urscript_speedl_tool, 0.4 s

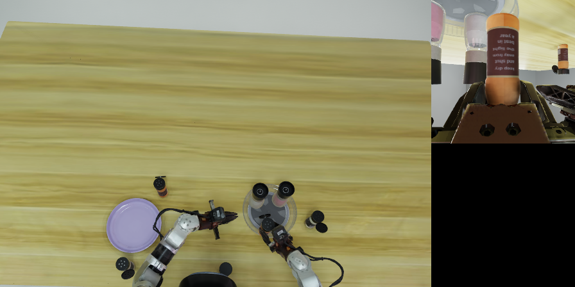R 185 1070 227, -45 46 77, -86 1 -51, 37. L 81 1063 260, 92 32 24, -26 2 97, 0. Camera 1218, 2 90 44, 100 -2 0

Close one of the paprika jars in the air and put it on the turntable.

speedl(in_tool([-0.030, 0.011, 0.021, 0.00, 0.00, 0.00]), a=5) # right
rq_move(255) # right
speedl(in_tool([-0.007, -0.005, 0.026, 0.02, 0.01, 0.02]), a=5) # left
rq_move(255) # left
